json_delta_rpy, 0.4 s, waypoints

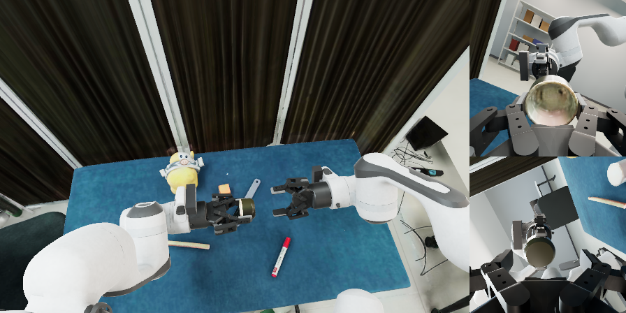R 374 -132 271, -6 99 -8, -39 -10 -91, 85. L 353 -45 284, 5 -100 -3, -91 -5 41, 55. Camera 66 -2 1110, 49 -3 -87, -7 -100 -1

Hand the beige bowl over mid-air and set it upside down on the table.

{"right": {"position": {"x": -0.6, "y": 8.4, "z": 8.5}, "rotation": {"roll": 4.4, "pitch": 0.1, "yaw": -0.1}}, "left": {"position": {"x": 16.4, "y": 0.0, "z": -5.8}, "rotation": {"roll": -1.9, "pitch": -1.4, "yaw": 1.1}, "grip": 0.18}}
